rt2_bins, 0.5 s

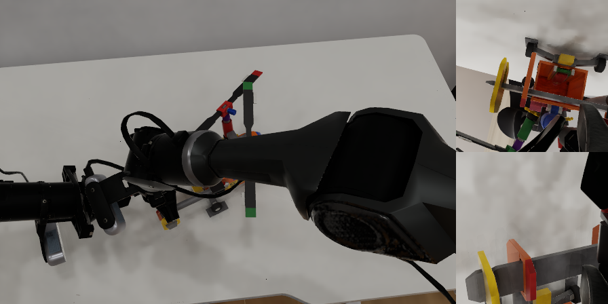R 337 112 107, 35 12 -93, 87 32 37, 13. L 324 173 90, 19 -85 -49, 91 34 -23, 11. Camera 19 24 718, 51 -6 -86, -11 -99 0

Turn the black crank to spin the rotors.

0 128 128 128 128 128 128 245 121 125 129 128 128 128 255
